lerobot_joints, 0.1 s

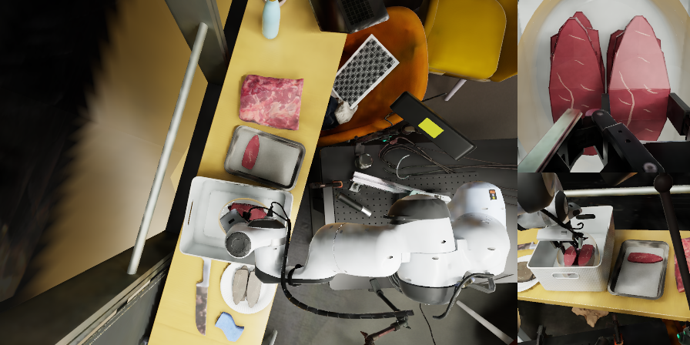R joints 0 39 4 -100 0 140 14, 666 40 85, 0 4 -100, 19 98 4, 56. Camera 603 -141 1175, 0 -3 -100, -100 2 0
{"j1.pos": -0.3, "j2.pos": 39.3, "j3.pos": 3.5, "j4.pos": -99.7, "j5.pos": -0.2, "j6.pos": 140.1, "j7.pos": 13.8, "grip.pos": 63}

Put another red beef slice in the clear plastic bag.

{"j1.pos": 0.3, "j2.pos": 41.0, "j3.pos": 3.0, "j4.pos": -98.1, "j5.pos": -0.7, "j6.pos": 140.2, "j7.pos": 14.7, "grip.pos": 40}
